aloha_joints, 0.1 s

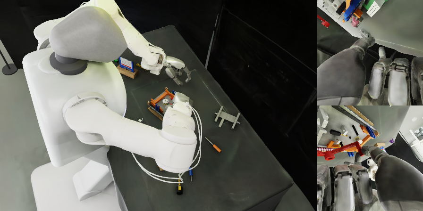R joints 107 -51 -45 110 -75 -19 -2, 387 -59 127, -10 50 -86, -96 -28 -5, 6, tips -43 -89 192, -41 -100 192, -27 -77 97, -8 -79 92, 11 -86 81. L joints 95 -31 -43 83 -42 -33 -6, 535 60 87, 14 -60 -79, 97 23 -1, 20, tips -46 78 194, -47 107 193, -27 78 98, -5 79 94, 13 85 84. Camera -59 -776 1223, 29 53 -80, 89 -46 1
[1.666, -0.546, -0.747, 1.446, -0.734, -0.580, -0.099, 0.21, -0.046, 0.078, 0.194, -0.047, 0.107, 0.193, -0.027, 0.078, 0.098, -0.005, 0.079, 0.094, 0.013, 0.085, 0.084, 1.861, -0.882, -0.793, 1.914, -1.316, -0.332, -0.043, 0.07, -0.043, -0.089, 0.192, -0.041, -0.100, 0.192, -0.027, -0.077, 0.097, -0.008, -0.079, 0.092, 0.011, -0.086, 0.081]

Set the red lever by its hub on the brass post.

[1.666, -0.546, -0.747, 1.446, -0.734, -0.580, -0.099, 0.23, -0.045, 0.079, 0.194, -0.046, 0.107, 0.193, -0.027, 0.078, 0.098, -0.005, 0.079, 0.094, 0.013, 0.085, 0.084, 1.797, -0.735, -0.750, 1.788, -1.294, -0.315, 0.059, 0.00, -0.044, -0.088, 0.193, -0.041, -0.100, 0.193, -0.027, -0.077, 0.097, -0.008, -0.079, 0.092, 0.011, -0.086, 0.081]
